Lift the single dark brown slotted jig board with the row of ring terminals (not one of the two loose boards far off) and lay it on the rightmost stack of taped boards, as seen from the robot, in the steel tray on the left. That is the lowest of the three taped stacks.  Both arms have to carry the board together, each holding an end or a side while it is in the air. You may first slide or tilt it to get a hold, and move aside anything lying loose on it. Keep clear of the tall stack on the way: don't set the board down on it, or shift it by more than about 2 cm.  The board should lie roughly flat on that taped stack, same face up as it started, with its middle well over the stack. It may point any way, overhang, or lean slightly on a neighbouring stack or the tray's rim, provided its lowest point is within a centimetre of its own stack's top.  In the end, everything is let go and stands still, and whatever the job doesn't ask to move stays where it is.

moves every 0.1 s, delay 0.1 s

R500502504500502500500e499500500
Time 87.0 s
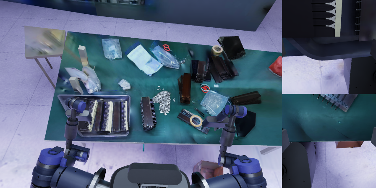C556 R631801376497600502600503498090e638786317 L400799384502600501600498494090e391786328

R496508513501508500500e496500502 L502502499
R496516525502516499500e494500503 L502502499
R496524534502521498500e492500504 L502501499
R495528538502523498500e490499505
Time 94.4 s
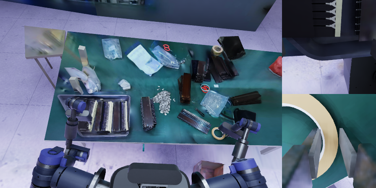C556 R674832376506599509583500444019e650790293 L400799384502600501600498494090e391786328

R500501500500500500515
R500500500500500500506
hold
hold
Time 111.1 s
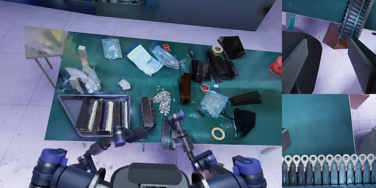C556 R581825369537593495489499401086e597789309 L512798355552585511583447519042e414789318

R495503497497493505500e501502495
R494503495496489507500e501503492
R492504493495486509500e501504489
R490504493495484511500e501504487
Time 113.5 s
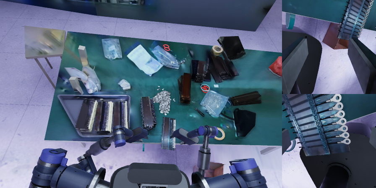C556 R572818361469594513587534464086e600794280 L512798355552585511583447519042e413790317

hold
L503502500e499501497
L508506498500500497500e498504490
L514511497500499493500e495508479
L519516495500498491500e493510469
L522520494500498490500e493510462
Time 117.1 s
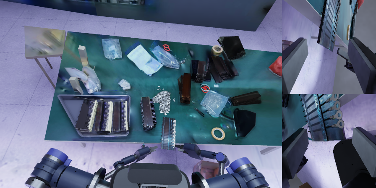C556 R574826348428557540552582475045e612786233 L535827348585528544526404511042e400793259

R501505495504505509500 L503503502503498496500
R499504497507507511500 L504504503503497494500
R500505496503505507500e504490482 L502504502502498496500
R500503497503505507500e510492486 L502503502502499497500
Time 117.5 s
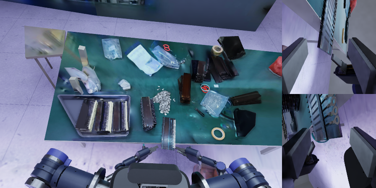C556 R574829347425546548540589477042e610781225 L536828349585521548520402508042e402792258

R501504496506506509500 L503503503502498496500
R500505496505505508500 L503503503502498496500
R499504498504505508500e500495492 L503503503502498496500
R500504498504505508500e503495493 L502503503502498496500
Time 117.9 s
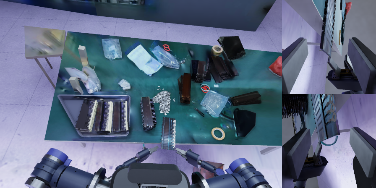C556 R574829346425532558528595484042e609778221 L537830350585515551514401507042e404792258

R500504496504504507500 L502503502502498497500
R500503498504504506500 L502502502502498497500
R500502498503504505500e502498496 L502502502502499497500
R500502498502503505500e507498496 L502502502502499498500
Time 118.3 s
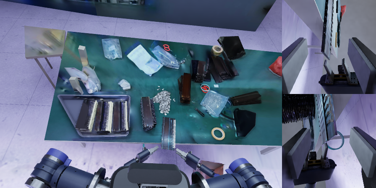C556 R574831345426522564519598489042e608777219 L538831350584510553509401504042e406793258

R500503498502503505500 L501502502501499498500
R500502499503503504500 L501501501501499498500
R500501499503502504500e504500499 L502501502501499498500
R500501499502502504500e509500499 L502502502501499498500
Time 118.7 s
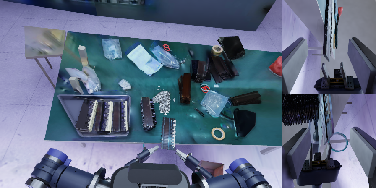C556 R574832344428515567513599492042e609777219 L539832351584507554506400503042e407793259

R500502498501502502500
R499501499501502503500 L501500501501499499500
R500501499502502504500e504501501 L501501501501499498500
R500502499503502504500e506501501 L501502501e499502507
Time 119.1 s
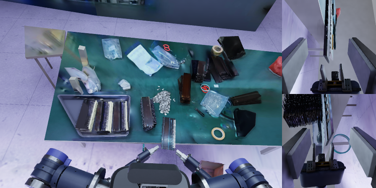C556 R574832344429510570508600494042e610777219 L539833351583504555504400501042e408793260

R500502499502502503500 L501501502501499498500
R500501499502502504500 L501501502
R500501499503502504500 L501502501501499498500
R500502499502502504500e503502502 L501501501
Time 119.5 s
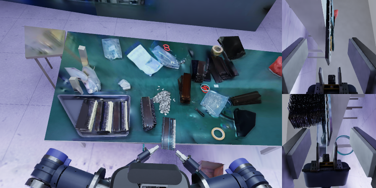C556 R574833343431503572503600498042e610777219 L539833352582501557501400500042e409793262

R500501499501502502500e508501499 L501501501501499499500
hold
Le496501506
Le495501506
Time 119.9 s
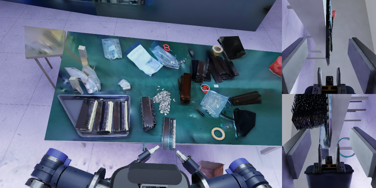C556 R574833343432501573501600499042e611778220 L540834352582500557501400500042e410793263

hold
hold
hold
hold
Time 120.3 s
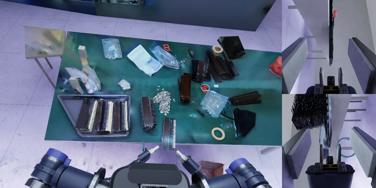C556 R574833343432501573501600499042e611778220 L540834352582501557501400500042e410794264

R497500504500500500495 L504499501500500500495
R494500507500500500495 L508499501500500500495
R493500507500500500490 L509499502500500500490
R494500506500500501490 L509499502500500500490
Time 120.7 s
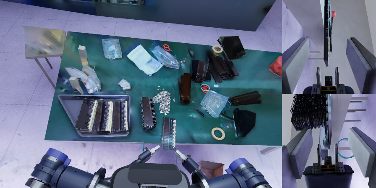C556 R573834345432501574501600499033e611778220 L542833352582499557500400499033e411794265

R495500505500500500490e508502502 L508499501500500500490
R495500505500500500490e511502501 L507499501500500500490e500501508
R496500504500500500494 L506499501500500500494e499502509
R496499504 L505499501
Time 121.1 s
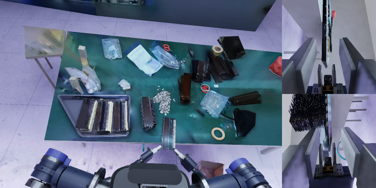C556 R570834347432501573501600499022e613779221 L545833353582500558500400500022e413794266

R496500504 L504499501
R497500503 L504500501
R497500503e507502501 L504500501
R497500503e509502501 L504500501
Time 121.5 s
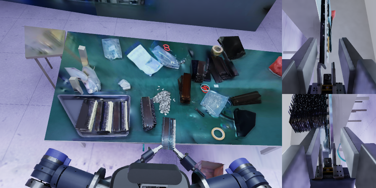C556 R569834348432501574501600499022e613780222 L547832353582499557500400499022e414794268

R498500503 L503500501
R498500502 L503500500e497501508
R498500502 L503500500e496502509
R498500502 L502500500
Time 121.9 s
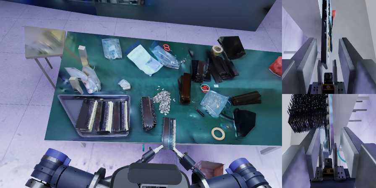C556 R568833349432501574501600499022e615780222 L548833353582500557500400500022e414794269

R499500502 L502500501
R499500502e507501501 L502500501
R498500502e508501501 L503499500
R498500502 L503500500
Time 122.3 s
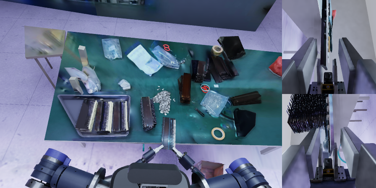C556 R568834350432501574501600499022e616780223 L549832354582500557500400500022e415794270

R498500501 L502500500
R498500501 L502500500e497501508
R499499502 L502500501e497501509
R499500502 L502500501
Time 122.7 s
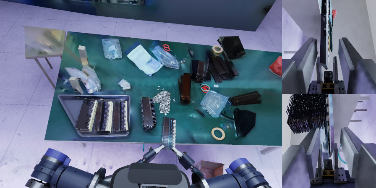C556 R567834351432501574501600499022e616781223 L550833354582501557500400500022e415794272

hold
R499500501500500500495 L501500500500500500495
R499500501500500500495e505501501 L500500500500500500495
R500500500500500500490e505501501 L500500500500500500490
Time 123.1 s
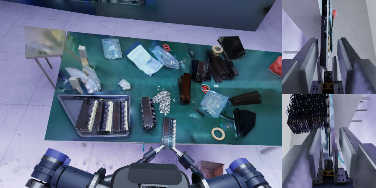C556 R566833351432501573501600499018e616781223 L550833354582500557500400500018e415795272

R501500500500500500491 L500501499500500500491
R500500500500500500494 L500501499500500500494
R500500500500500500495 L500500500500500500495
R500500500500500500495 L500500500500500500495
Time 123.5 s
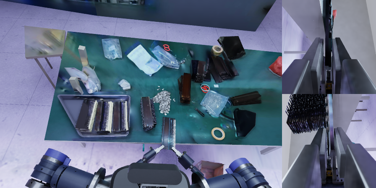C556 R566834351432501573502600499008e617781223 L550833354582501557501400499008e415795272

R500500500500500500495 L500500500499500499495
R500500500500500501495 L500500500499500499495
R500500500500500501505 L500500500500500500505
hold
